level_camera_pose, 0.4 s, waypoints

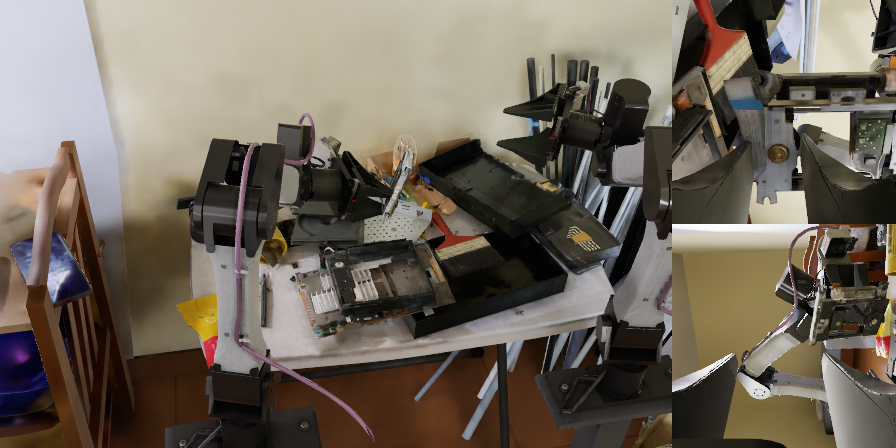R 284 684 1069, -93 -3 37, -4 100 -1, 60. L 87 805 1024, 90 30 33, 30 -95 4, 29. Camera 967, 0 64 77, 100 0 0
R571671517407497537496600499060 L522701506590530533530405504029

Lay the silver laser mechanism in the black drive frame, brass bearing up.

R572671518407497536497600498060 L519697503586543526549415479000
